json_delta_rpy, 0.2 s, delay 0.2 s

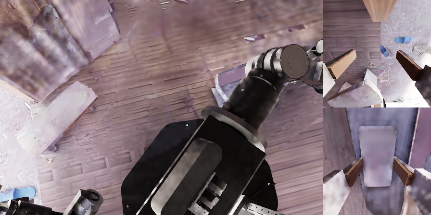R -113 -719 124, 7 12 -99, 84 -55 0, 52. L 482 459 210, -2 -2 -100, 66 75 -3, 74. Camera 90 16 1359, 14 -20 -97, -80 -59 0

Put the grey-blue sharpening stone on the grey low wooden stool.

{"right": {"position": {"x": -0.1, "y": 0.1, "z": -1.7}, "grip": 0.14}}
